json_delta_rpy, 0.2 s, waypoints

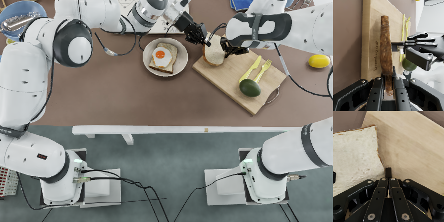R 448 -277 36, 5 18 -98, -25 -95 -18, 1. L 480 -188 64, -51 -75 -42, -23 -35 91, 12. Camera -140 7 901, 36 -2 -93, -1 -100 2

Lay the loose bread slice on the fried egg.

{"right": {"position": {"x": -12.6, "y": -12.1, "z": 18.5}, "rotation": {"roll": 4.8, "pitch": -0.5, "yaw": 2.4}, "grip": 0.33}, "left": {"position": {"x": 2.0, "y": -0.4, "z": 22.8}, "rotation": {"roll": -2.3, "pitch": 1.0, "yaw": 0.6}}}
